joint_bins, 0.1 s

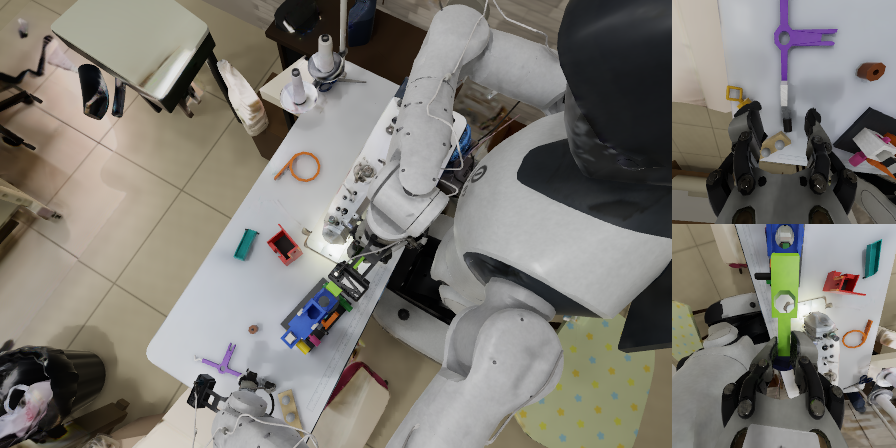R joints 13 -99 6 -95 2 25 81, 238 193 332, 6 29 -95, 98 -18 1, 17. L joints -18 -13 57 -73 -18 -4 -31, 342 615 73, 24 6 -97, 18 -98 -2, 55. Camera 237 308 1017, 12 -21 -97, -87 -50 0

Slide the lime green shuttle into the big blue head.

128 128 127 127 127 129 126 0 128 128 128 128 128 128 128 118
